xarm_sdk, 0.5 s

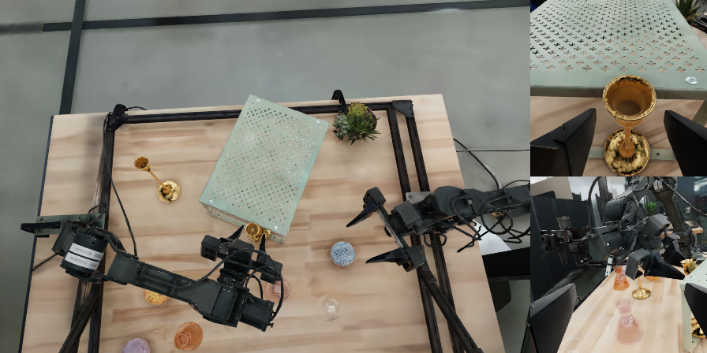R -66 -224 219, -34 94 4, 93 34 -16, 81. L -23 13 141, 82 -36 -43, -41 -91 -1, 51. Camera -161 -13 995, 31 -2 -95, -6 -100 0
right.set_servo_cartesian([-65.7, -223.9, 219.3, -75.5, -80.6, 5.3])
right.set_gripper_position(850)
left.set_servo_cartesian([-23.5, 12.9, 140.8, -178.2, -64.2, -25.7])
left.set_gripper_position(533)

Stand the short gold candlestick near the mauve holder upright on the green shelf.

right.set_servo_cartesian([-65.7, -223.9, 219.5, -75.2, -80.6, 5.0])
left.set_servo_cartesian([-16.3, 9.9, 134.0, -177.5, -64.3, -26.4])
left.set_gripper_position(525)
